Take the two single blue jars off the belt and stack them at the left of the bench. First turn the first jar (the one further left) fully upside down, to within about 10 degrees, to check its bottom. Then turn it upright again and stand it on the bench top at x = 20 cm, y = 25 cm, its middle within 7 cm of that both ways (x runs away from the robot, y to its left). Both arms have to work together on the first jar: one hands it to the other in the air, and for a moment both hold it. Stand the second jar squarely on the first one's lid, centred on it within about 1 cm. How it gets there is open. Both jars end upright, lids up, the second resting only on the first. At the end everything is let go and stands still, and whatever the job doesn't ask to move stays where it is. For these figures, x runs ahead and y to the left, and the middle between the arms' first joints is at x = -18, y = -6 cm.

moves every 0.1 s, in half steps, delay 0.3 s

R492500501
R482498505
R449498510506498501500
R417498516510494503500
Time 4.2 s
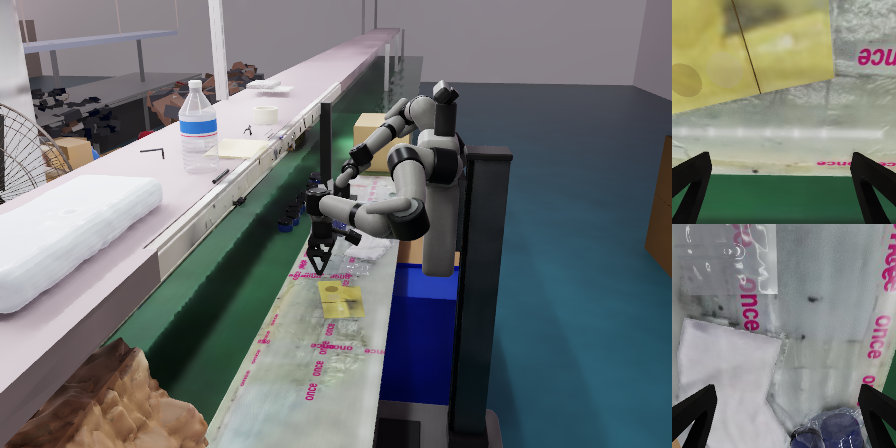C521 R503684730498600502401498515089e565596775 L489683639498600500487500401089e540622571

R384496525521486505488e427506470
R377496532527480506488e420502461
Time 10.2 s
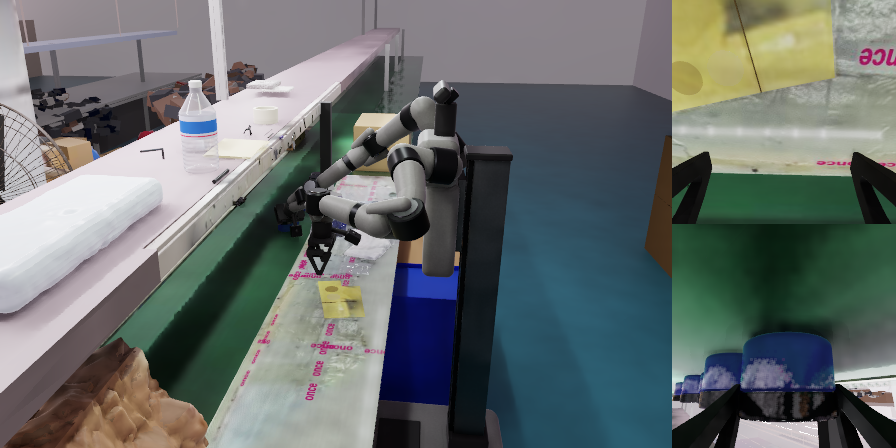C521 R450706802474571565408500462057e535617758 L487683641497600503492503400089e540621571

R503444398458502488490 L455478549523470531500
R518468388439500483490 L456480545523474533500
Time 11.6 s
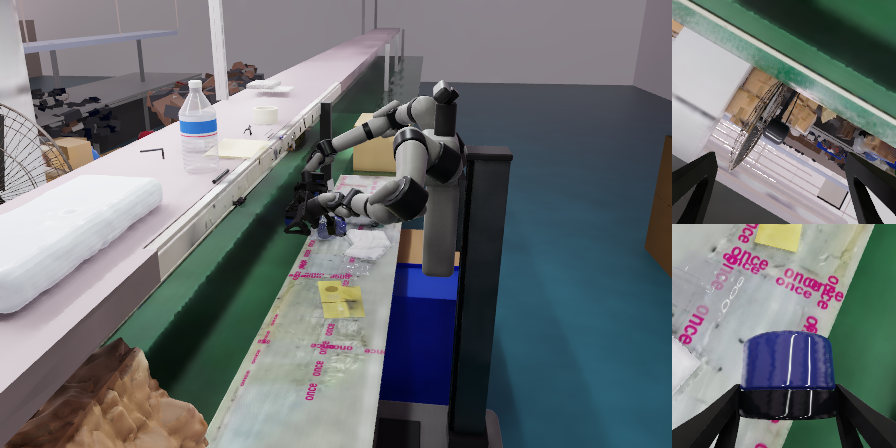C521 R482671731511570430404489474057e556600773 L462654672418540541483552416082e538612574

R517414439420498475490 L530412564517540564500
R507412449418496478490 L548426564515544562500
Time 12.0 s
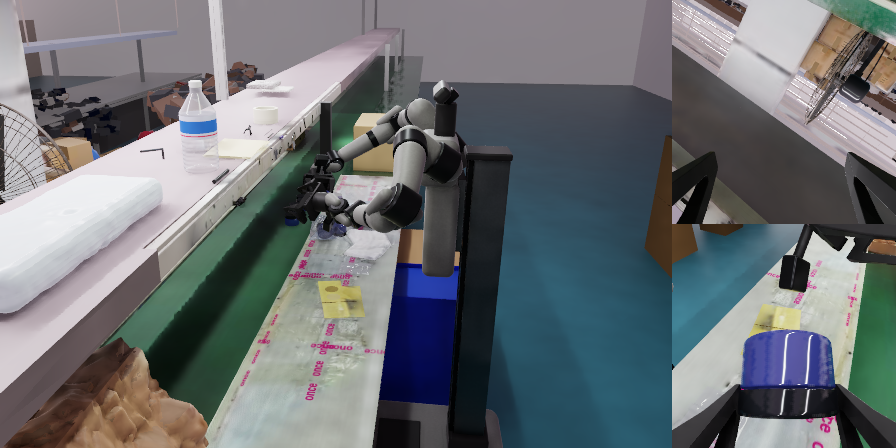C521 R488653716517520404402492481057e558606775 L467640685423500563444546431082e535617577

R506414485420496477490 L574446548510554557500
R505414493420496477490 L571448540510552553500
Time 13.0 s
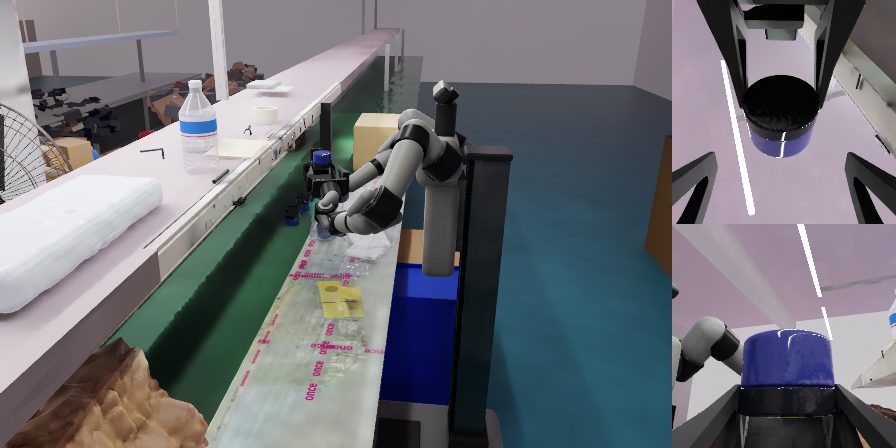C521 R488624711512431429401500484057e560625774 L490624699484458589401501483082e526619585

R503502495
hold
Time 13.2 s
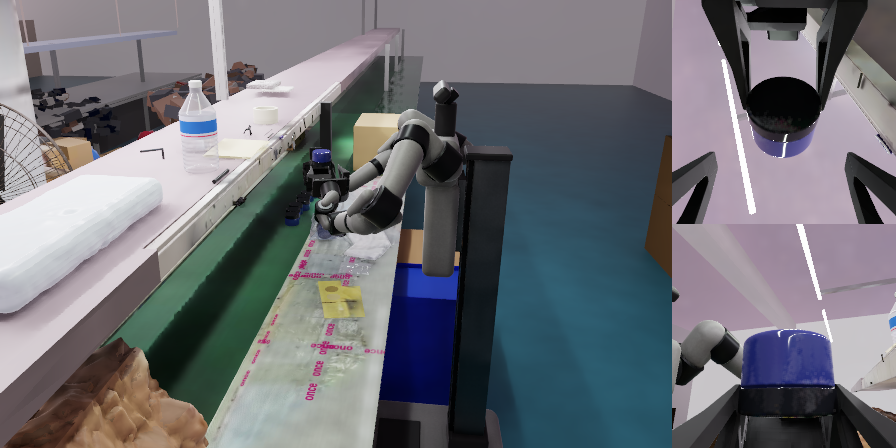C521 R487622712512430430401499484057e561625774 L490624699484458589401501483082e526619585

hold
hold
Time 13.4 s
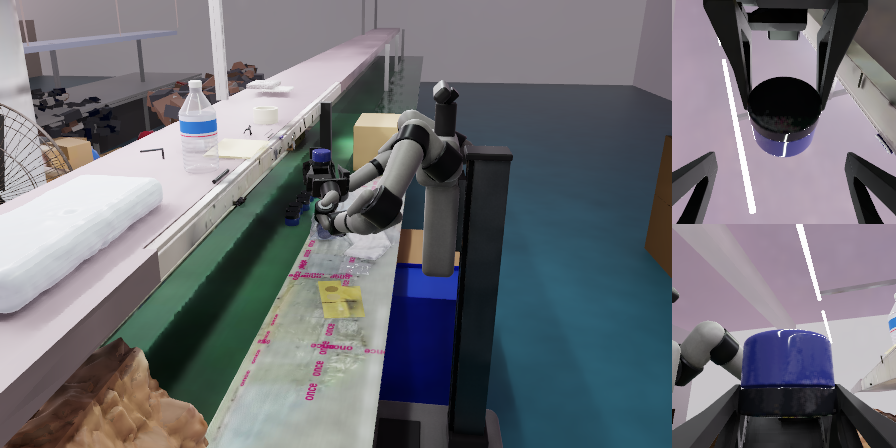C521 R488623711512430430401500484057e561626774 L490624699484458589401500483082e526619585

hold
hold
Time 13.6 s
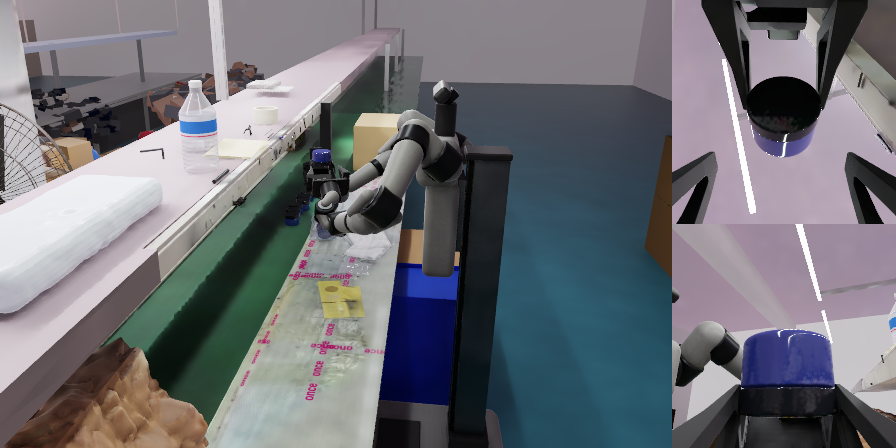C521 R488622711512429430401500483057e561626774 L490624699484458589401500483082e526619585

hold
hold
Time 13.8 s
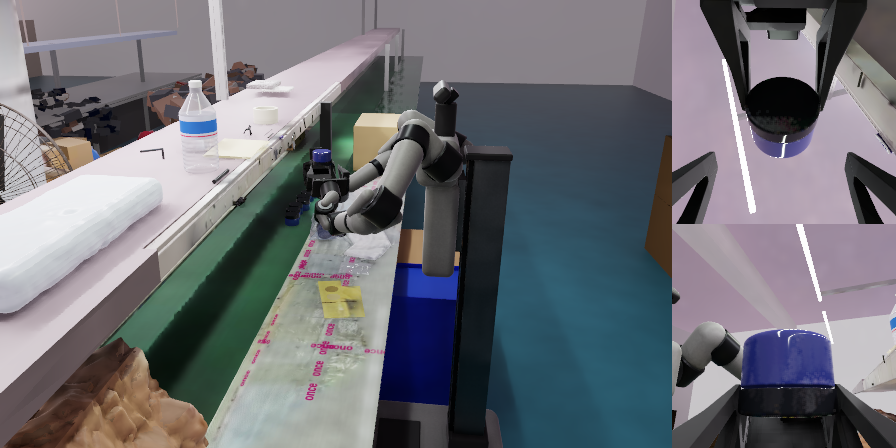C521 R488623711512429430401500483057e561626774 L490624699484458589401500483082e525619585

L499498506500500500495
L497494510500500500495
L494482525
L489474536e472472526
L490472542e466466533
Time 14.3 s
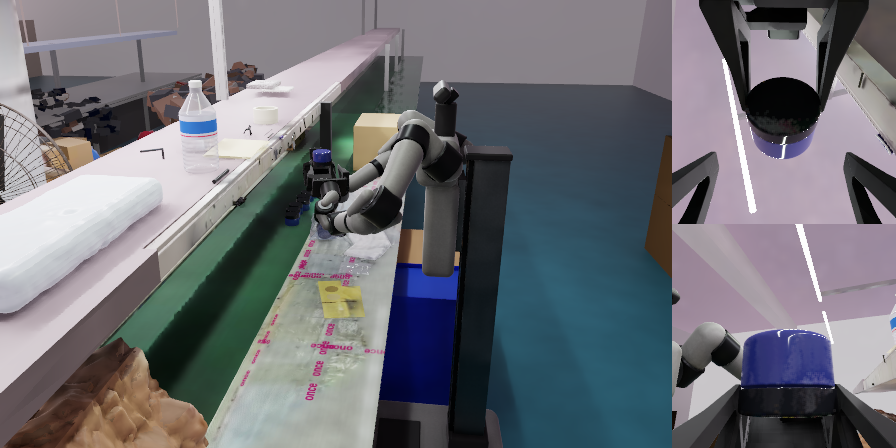C521 R488623711512429430401500483057e561626774 L490623700485457589401500484077e525619585

L492470544
L491472536
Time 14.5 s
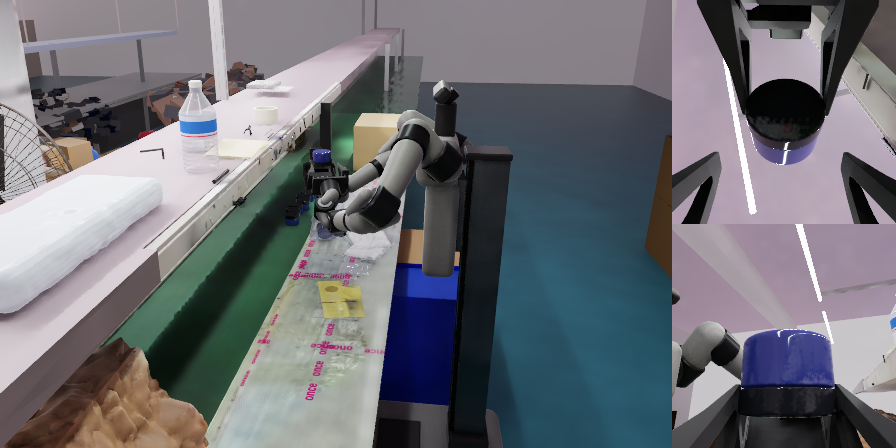C521 R488623711512429430401500483057e561626774 L489622703484458589401501484077e523617588

L492484527
L488492516e485474518
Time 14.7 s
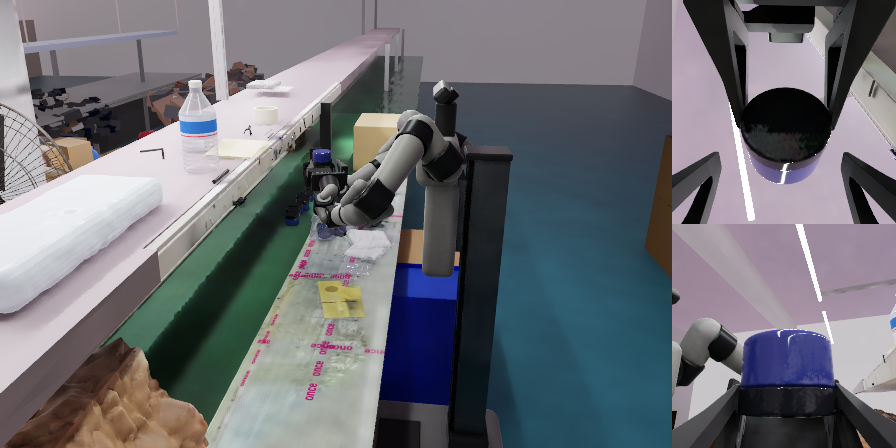C521 R488623711512429430401500483057e561626774 L489619707485457589401500484077e520615590

L491492509e486466518
L497494505498498502468
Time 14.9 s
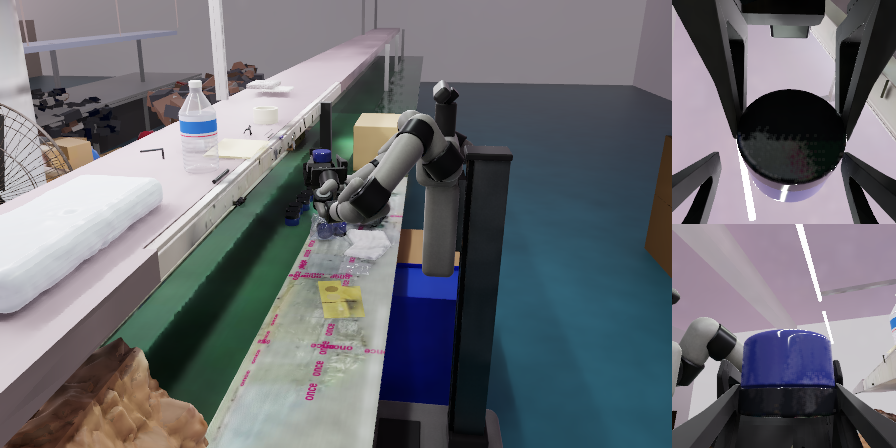C521 R488623711512429430401500483057e561626774 L489618710486457589401501485077e518615592

L496492503500498502468
L496500501500498498481
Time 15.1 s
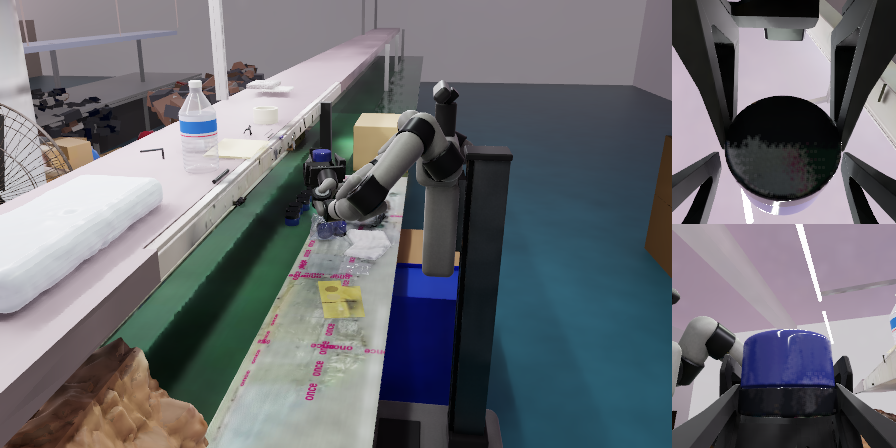C521 R488623711512429430401500483057e561626774 L488618711485458590401500484077e517613594

L500502502500500500489
L500502500500500500489
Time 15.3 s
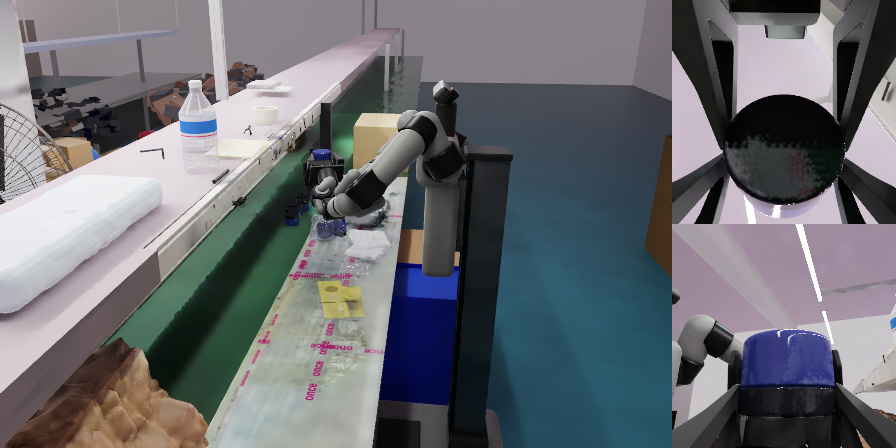C521 R488623711512429430401500483057e561626774 L488617711485458589401500483057e517611594

L500502500500500500489
hold
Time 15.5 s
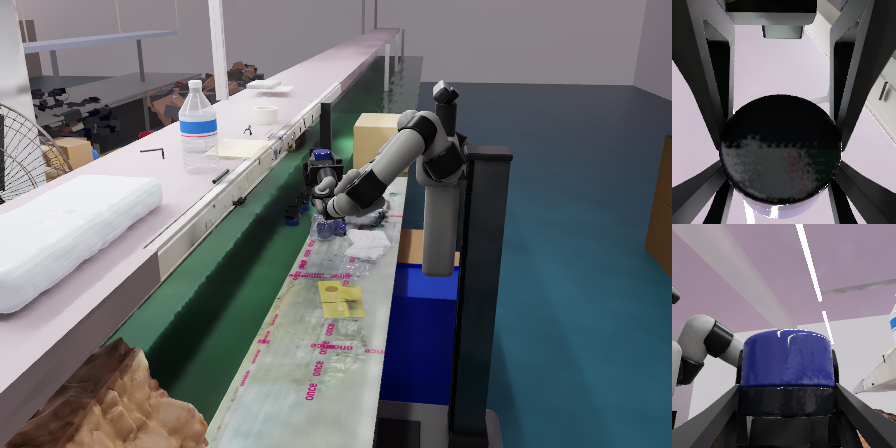C521 R488623711512429430401500483057e561626774 L488617711485458589401500483057e517611594

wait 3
R500500502500500500520
R500500502500500500520
R499504504500500500516
R499508508e510522499 Le494472513
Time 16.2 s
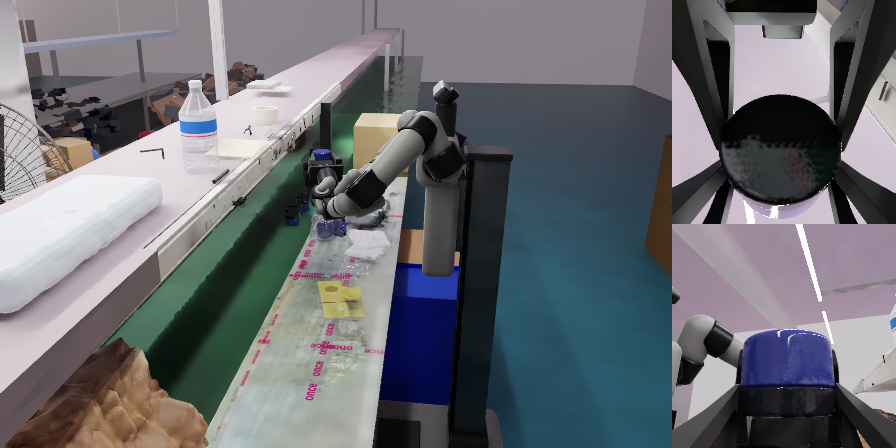C521 R488623711512429430401500483060e561626774 L488617711485458589401500483057e517611595

R497524521e512534496 L500500500500500498490e492464515
R496544531502500500500 L494494499500498498490
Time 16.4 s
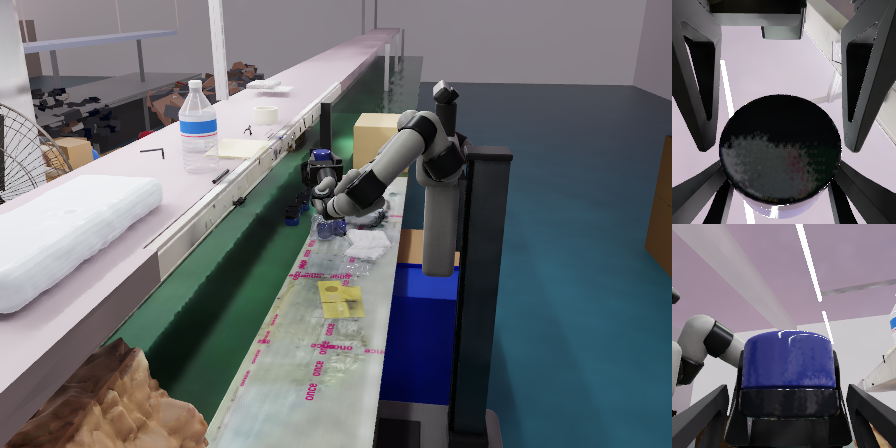C521 R488623711512429430401500483075e561627774 L488617711485458589401500483057e517610595

R500566524518500501500 L479508481495486481490
R499576522533502505500 L467538464488474461490
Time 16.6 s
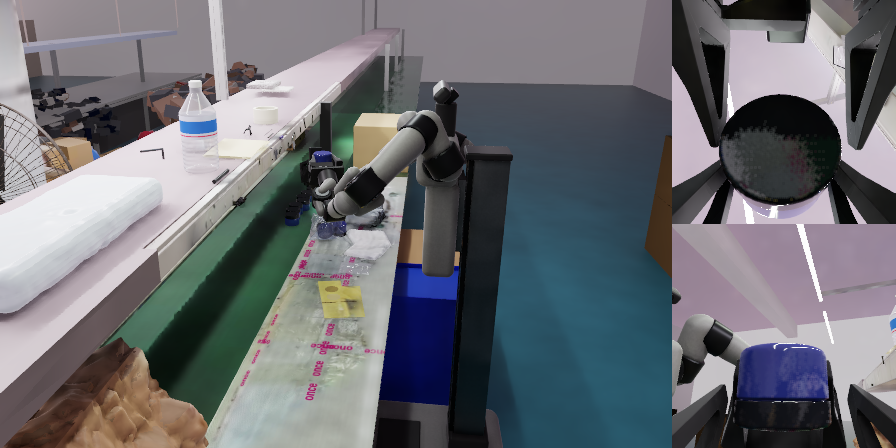C521 R487622713513430430401498484075e562629774 L488619711485460590401501484057e516609596

R502576514548500509500e510518501 L455570440481464442490
R504578512556500510500e505496505 L447584427480458430490e544456457
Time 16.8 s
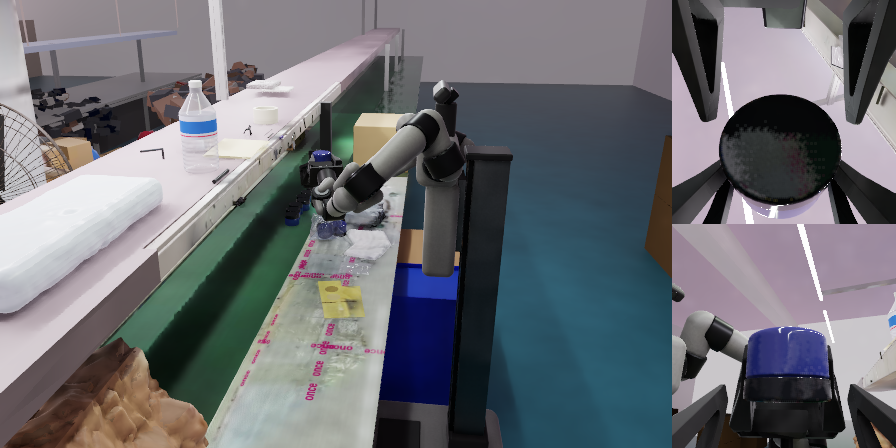C521 R487629715512433427401500483075e563632773 L487617710481459589402505481057e517607595

R504578512562500509500 L452588418481458424490e548456457
R501572520564500511500 L457588413481460426490
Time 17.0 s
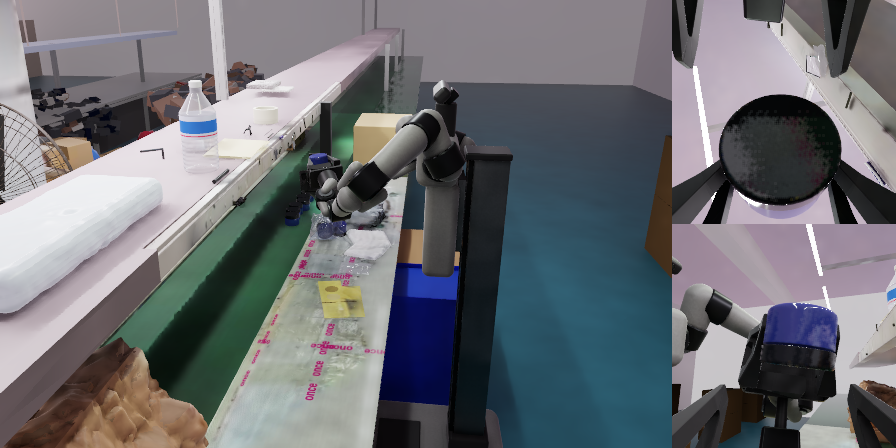C521 R487635717515446417401498484075e564634773 L482623706463470588407522469057e520605591

R498564529565502513500 L466590408487462425490
R499562535565502515500 L474596405489460423490
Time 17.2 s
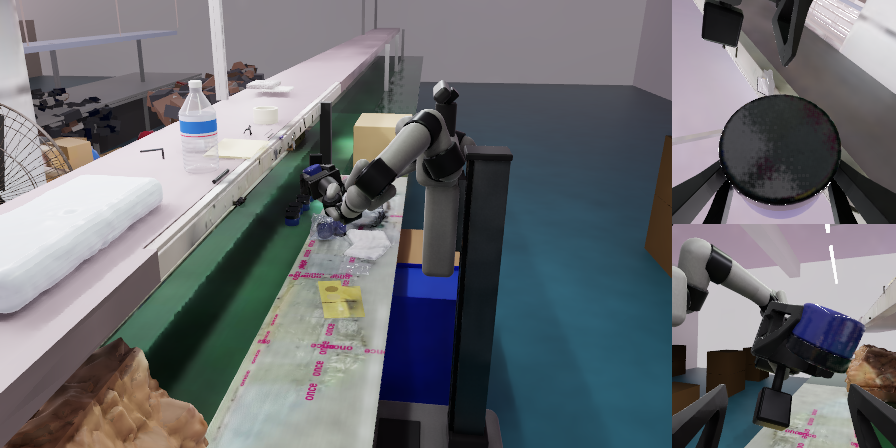C521 R488645716517465408402499482075e564632774 L478632699446488583422543455057e525601587

R496568545567502514500 L484598403492462420490
R491568552567502514500 L490594404496462420490
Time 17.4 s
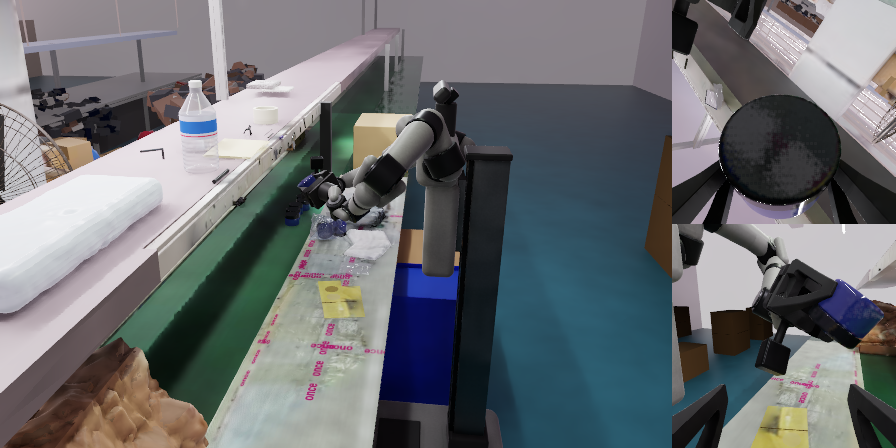C521 R488651718519487403402499481075e564628775 L474640691435507576441559444057e529598583

R481568561567504514500 L492588402503462423490
R470568571569504514500 L500588405507462422490
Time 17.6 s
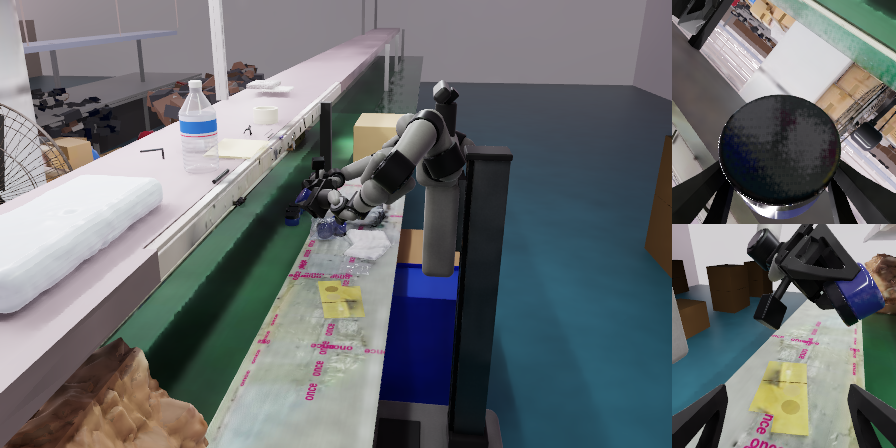C521 R489659721519511402402499480075e564624777 L473650682432529567467570437057e534595580

R454568584571502514500 L506586406513462421490
R442566589571502514500 L510582405515462423490
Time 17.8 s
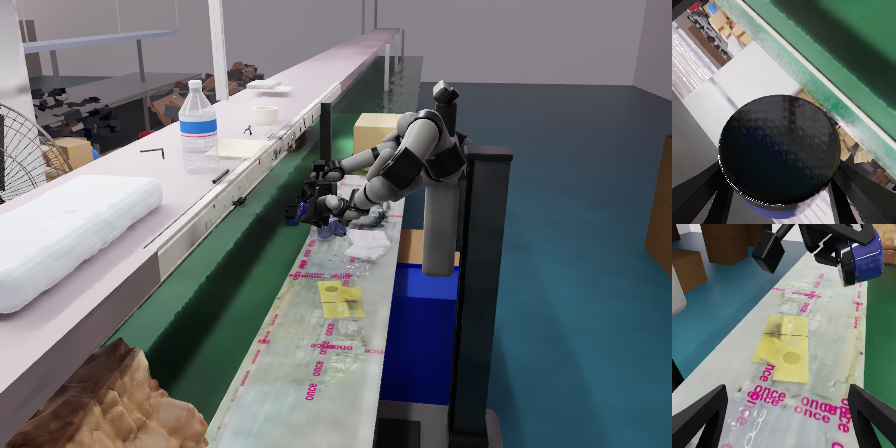C521 R488666726518534408402498480075e563620777 L472658674435546560495576436057e538593578

R429560593569502516500 L510578405520460426490
R427560596569500514500e453494481 L512576405524456428490
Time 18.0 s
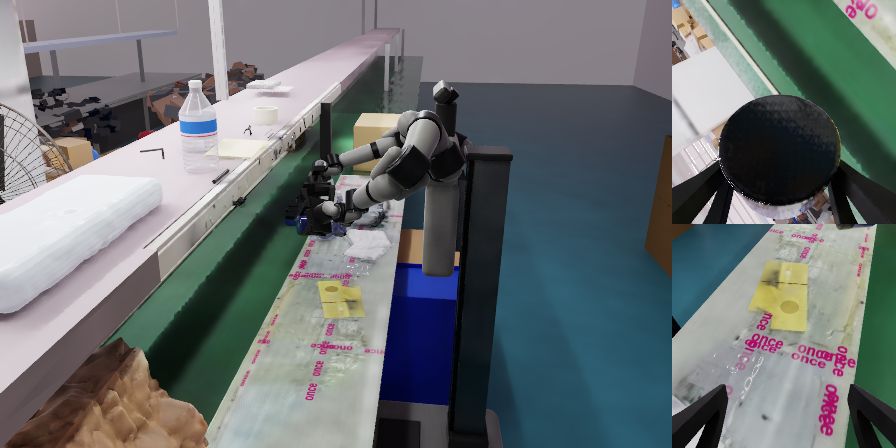C521 R484674735516558420402499480075e562618777 L474665667443560556523577441057e541592576

R422550604571500516500e448490479 L511568411532454431490
R422538604573500516500 L510564414535452434490
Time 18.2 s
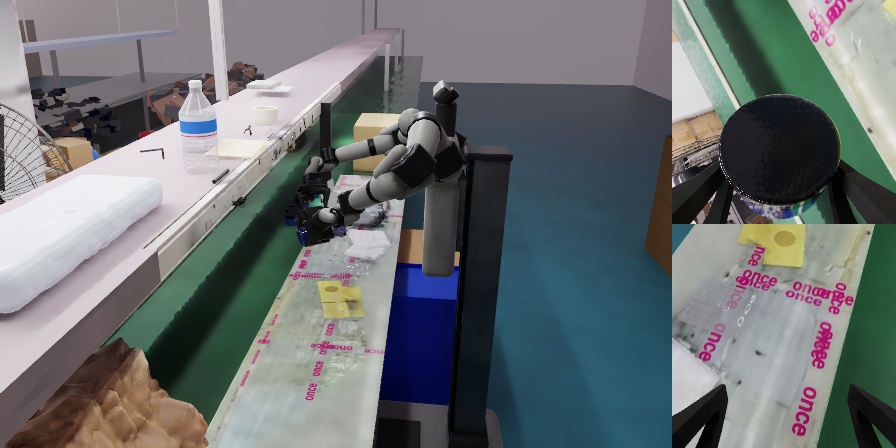C521 R478681744512577437402499480075e558618776 L475672659454569555550572451056e543591575

R422526604573500516500 L505560412540450442490
R427520608573500516500 L504556415543448445490
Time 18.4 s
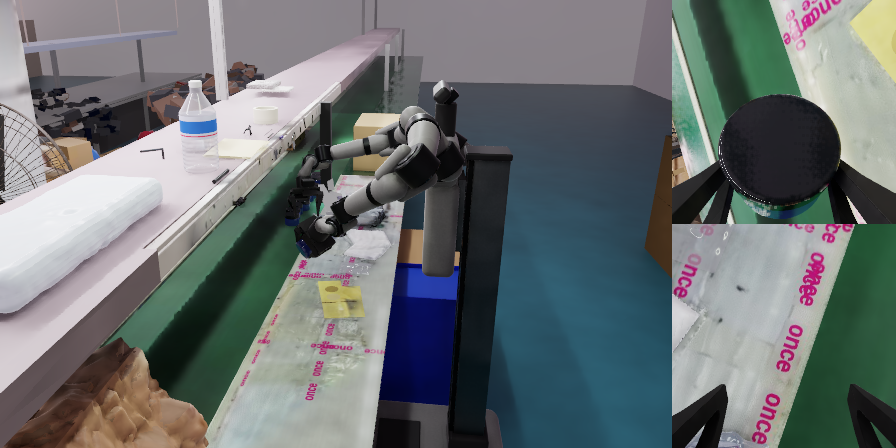C521 R470687756508591459402499480075e554617774 L476678652463573558572562468056e544592574

R443512607575500515500 L495560410546442453490
R455504608577500515500 L489560411547438459490
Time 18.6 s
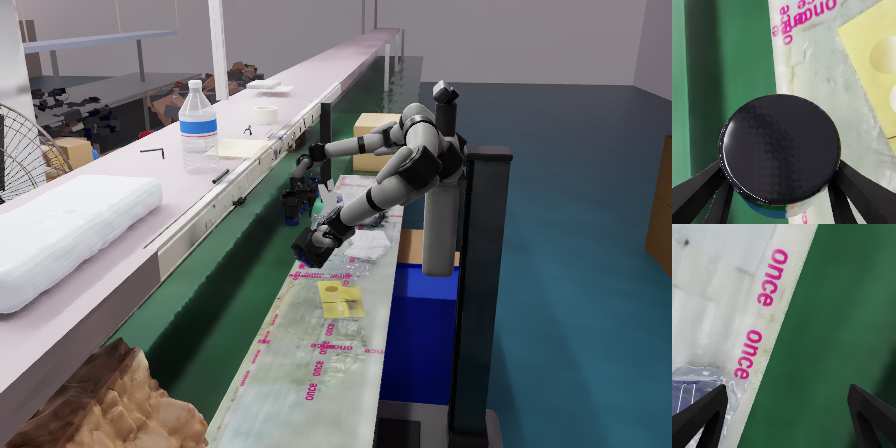C521 R462690767502599485402499480075e550617772 L476683645468571563587549489056e545593573

R477504608577500515500 L486568403548434469490
R492504608575498515500 L479572398547430477490
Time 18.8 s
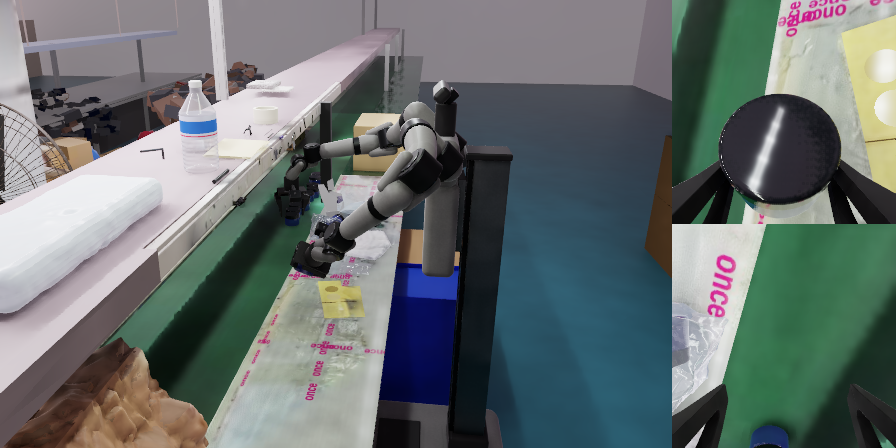C521 R456691779497599512402499480075e546618770 L475687637467564569593534513056e545596572

R510516612562500511500 L480576404538436484490
R520528610548500507500 L484572421531446489490
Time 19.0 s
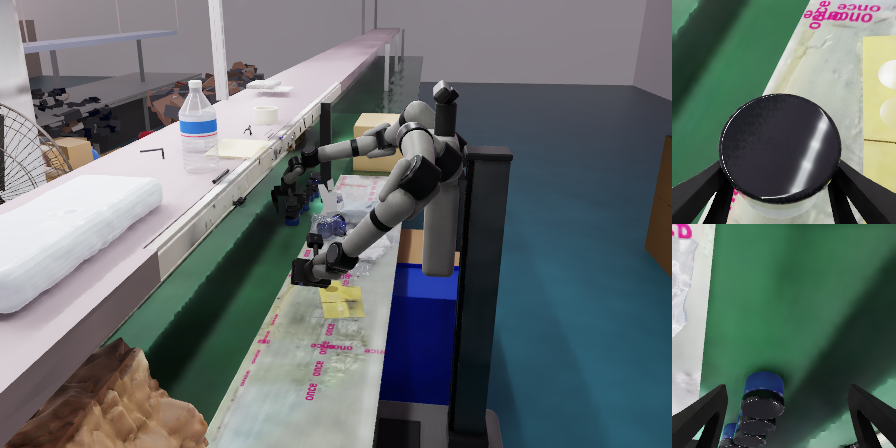C521 R453691790491592539402499480075e545618769 L473692628458555572591519538056e545600571

R522534594527502502500e493516491 L491554451519464493490
R520538570510500499500e490512489 L498538474508480497490
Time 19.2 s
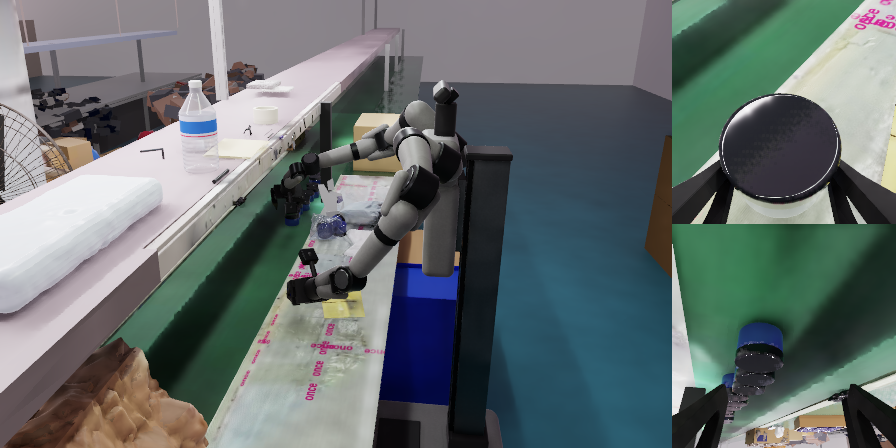C521 R452691800486579559402499478075e545620768 L470699618444547568580508560056e544606571

R507524533 L500522488502492498490
R500512514 L495510491
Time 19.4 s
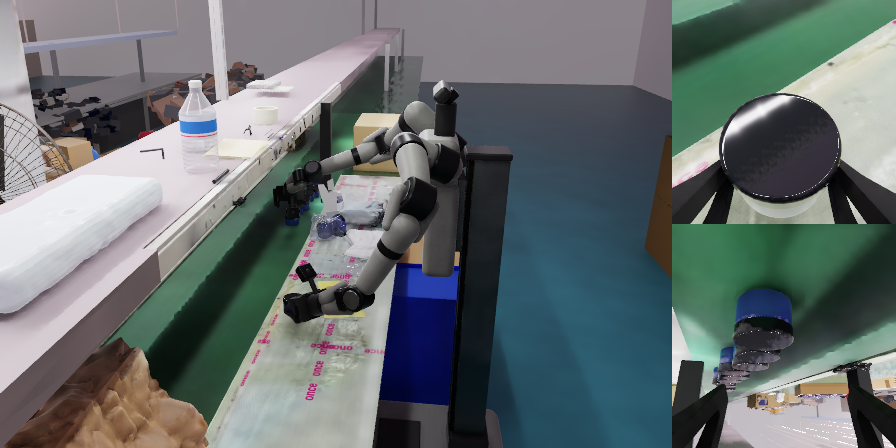C521 R455695812486571569402500480075e545621768 L470704613436543564571501570056e544612571

R499504504 L499508490
R501502504 L499506492
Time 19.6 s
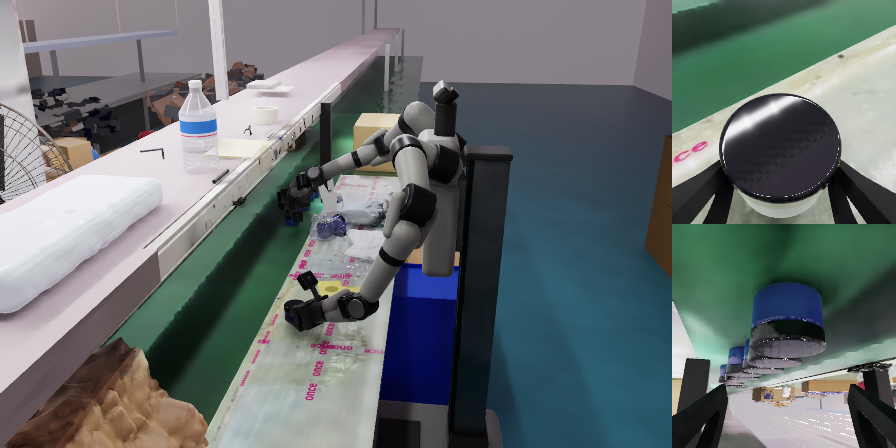C521 R457698816487571569402501480075e544622767 L470706613435541563570500572056e544614571

R503502504 L501506494
R503502504 L501506494
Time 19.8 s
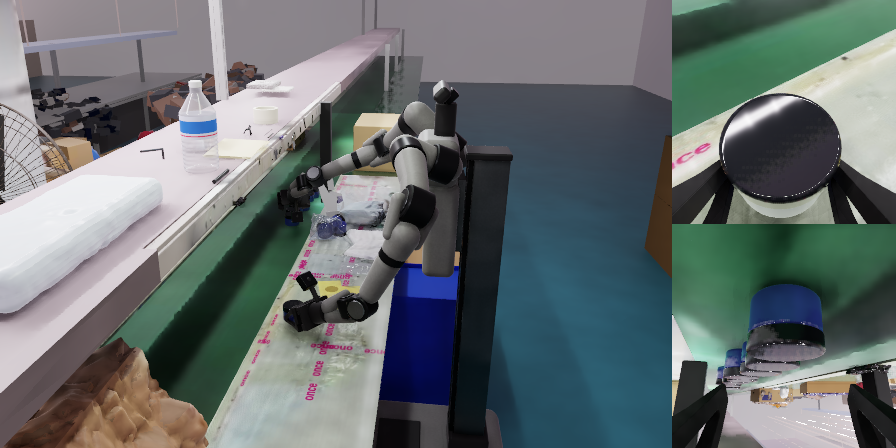C521 R456698816486571568402500479075e544623767 L469706612434541563569500572056e544614571

R505502503 L501506496
R503502504 L504506497
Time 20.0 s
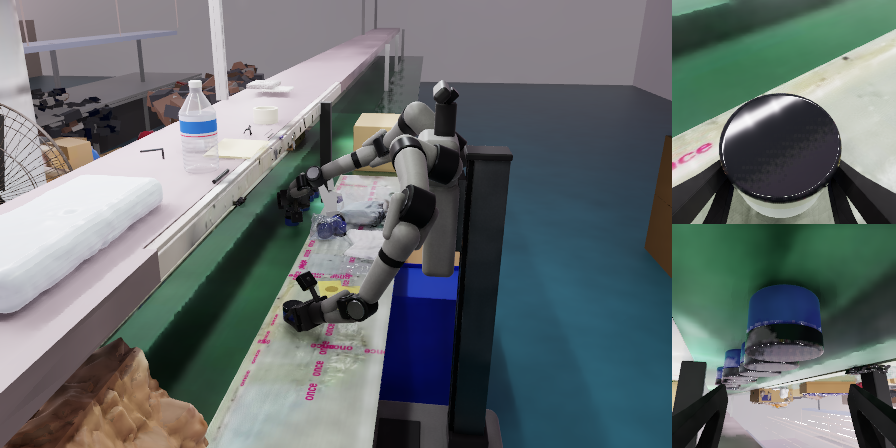C521 R456698816486571568402500479075e544623767 L469706612434541563569500572056e543614572

R503502504 L504504499
R503500504 L502504500
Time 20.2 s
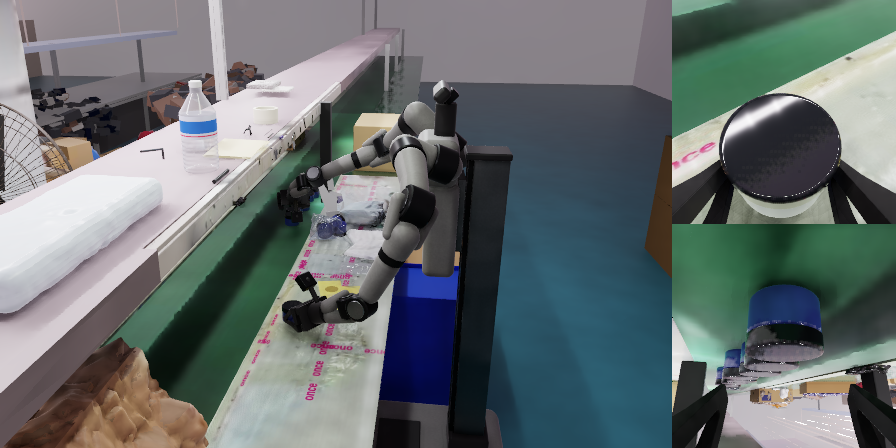C521 R456698816486571568402500479075e544623767 L469706612434541562569500573056e543614572

hold
hold
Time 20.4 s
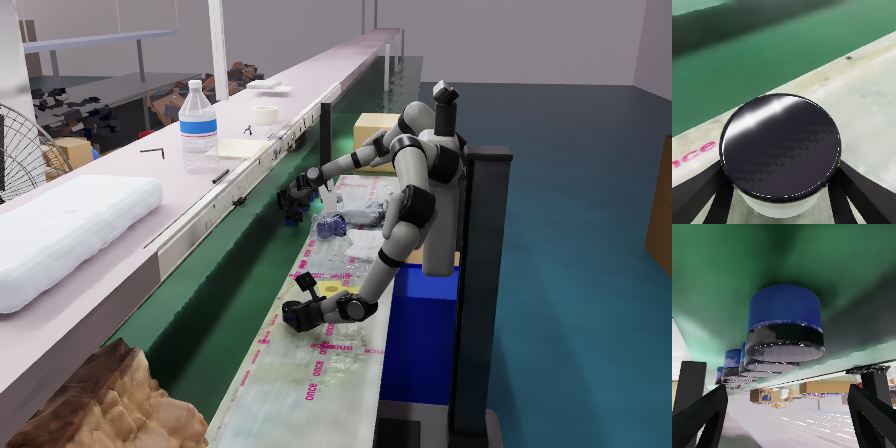C521 R456698816486571569402501479075e544623767 L469706612434542562569500573056e543614572

R500506500 L500502500
R499510504500498500500 L500504500
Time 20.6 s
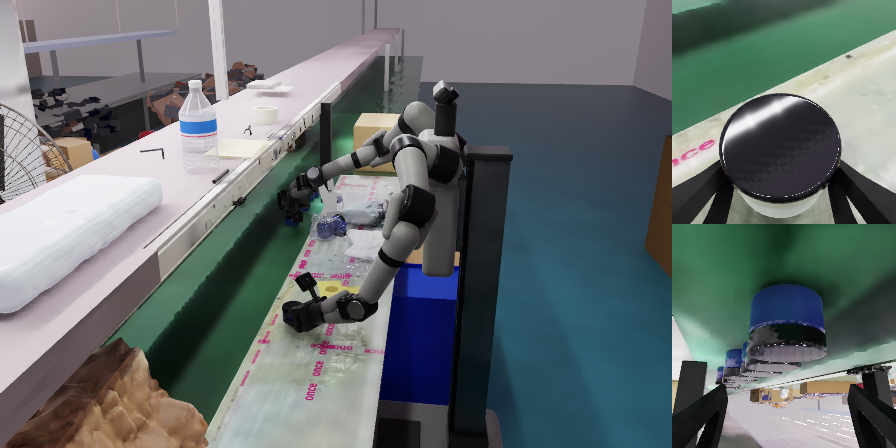C521 R456698816486571569402501479075e544623767 L469706612434542562569500573056e543614572

R498522512500492500500 L502510500
R498532514500488502500 L502516500
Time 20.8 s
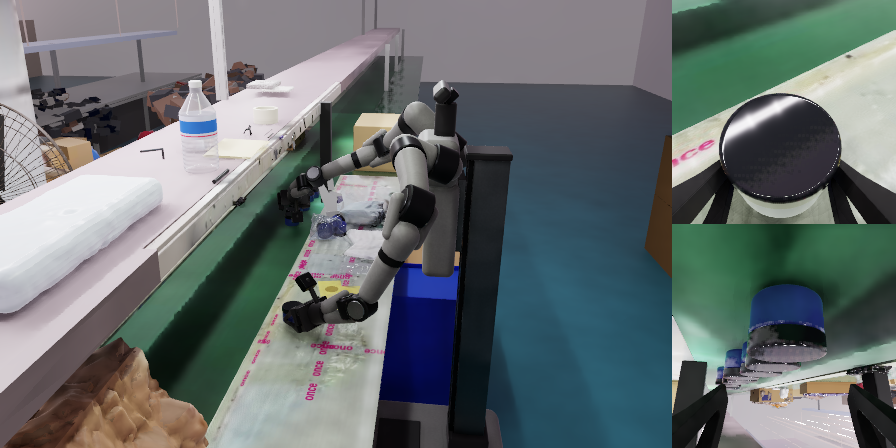C521 R456698816486571569402501479075e544623767 L469706612434542562569500573056e543614572

R502544514500490500500 L500516500
R502546512500494498500 L502518502
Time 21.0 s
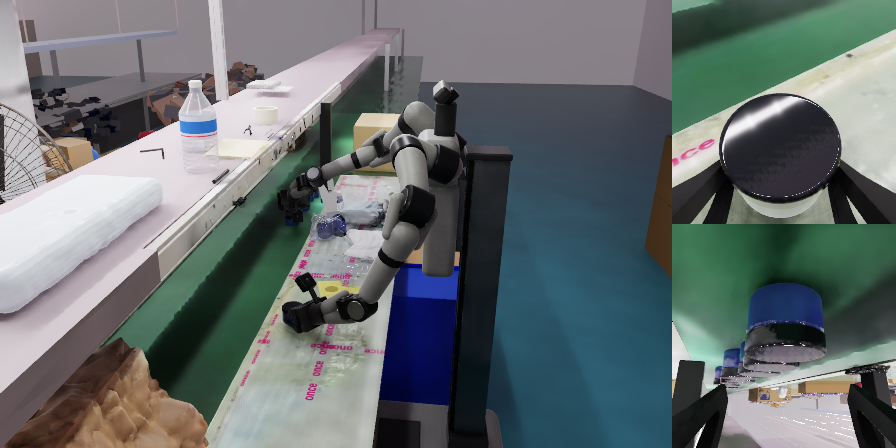C521 R455699817483571568403500476075e543623766 L469707611434542562569500573056e543615572

R497534507 L498510502
R494526501 L496506503
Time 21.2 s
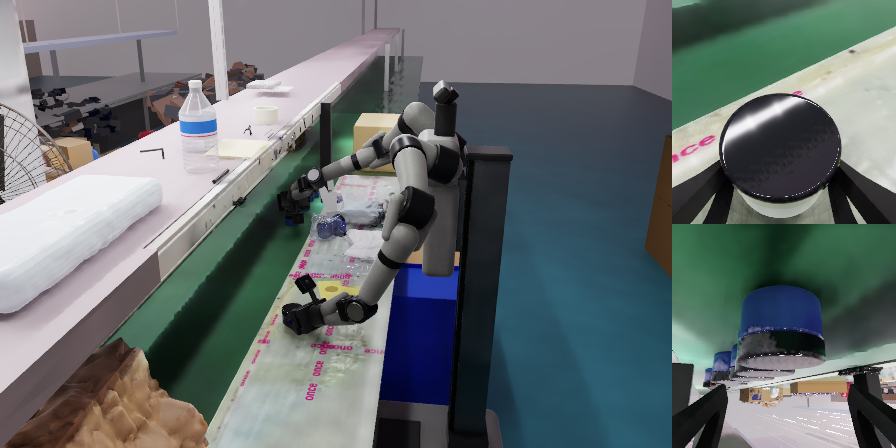C521 R455703820481571568404500473075e543625765 L469709611434543562568500573056e543616572

R495516497 L496504503
R499510496 L496502503
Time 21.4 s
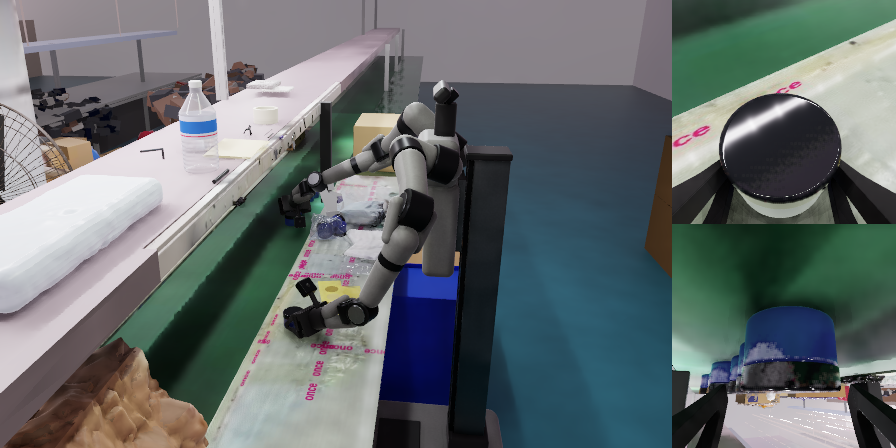C521 R455706821480571568404500472075e541627763 L470711611434543562568499573056e543617572

R500504498500500500469 L497500505
R500502500500500500469
